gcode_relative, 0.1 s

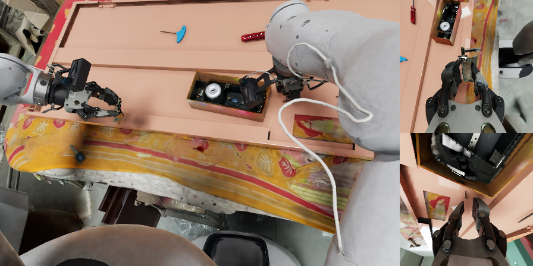R 500 -204 53, 1 4 -100, 96 27 2, 19. L 403 218 197, 0 -77 -64, -100 0 0, 22. Camera 148 -198 732, 32 31 -90, 11 -95 -29

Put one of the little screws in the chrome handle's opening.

T1 G91 G1 X0.6 Y0.0 Z-4.3 A0.1 B-0.1 C0.0 S20.0
T2 G91 G1 X0.0 Y0.0 Z0.0 A0.0 B0.0 C0.0 S0.0
